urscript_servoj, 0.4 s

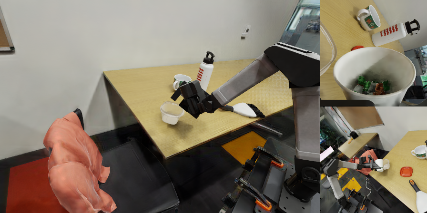R joints 1 119 60 19 60 -28, 410 -147 138, 40 -86 -33, -25 -45 86, 68. Camera 173 519 534, 49 -68 -55, -74 -65 14
servoj([0.0259, 2.0835, 1.0416, 0.3250, 1.0453, -0.4966])
rq_move(22)

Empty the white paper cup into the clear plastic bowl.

servoj([0.0183, 2.1718, 1.1563, 0.2880, 1.0297, -0.9179])
rq_move(33)
